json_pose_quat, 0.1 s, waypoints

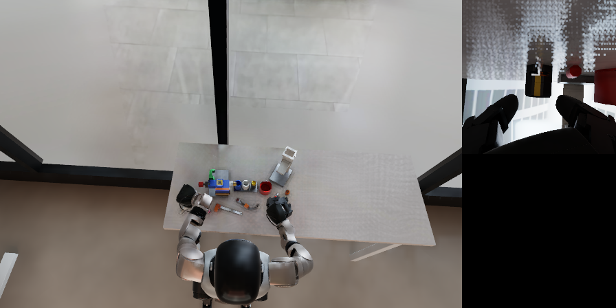R 335 -202 47, 75 -50 -42, 53 84 -5, 44, tips -13 55 130, -14 108 127, -47 42 59. L 336 208 37, 19 -13 -97, 59 81 1, 38, tips 8 61 125, 9 106 132, 45 42 56. Camera -99 14 1254, 48 3 -88, 6 -100 1
{"right": {"position": [0.335, -0.202, 0.047], "rotation": [0.509, 0.220, 0.814, -0.171], "gripper": 0.044, "thumb": [-0.013, 0.055, 0.130], "index": [-0.014, 0.108, 0.127], "middle": [-0.047, 0.042, 0.059]}, "left": {"position": [0.336, 0.208, 0.037], "rotation": [0.111, 0.308, 0.944, -0.031], "gripper": 0.038, "thumb": [0.008, 0.061, 0.125], "index": [0.009, 0.106, 0.132], "middle": [0.045, 0.042, 0.056]}}

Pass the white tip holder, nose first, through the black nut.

{"right": {"position": [0.340, -0.207, 0.038], "rotation": [0.510, 0.223, 0.812, -0.177], "gripper": 0.051, "thumb": [-0.013, 0.056, 0.130], "index": [-0.014, 0.107, 0.127]}, "left": {"position": [0.337, 0.206, 0.026], "rotation": [0.114, 0.307, 0.944, -0.031], "gripper": 0.044, "thumb": [0.008, 0.062, 0.125], "index": [0.009, 0.105, 0.132]}}
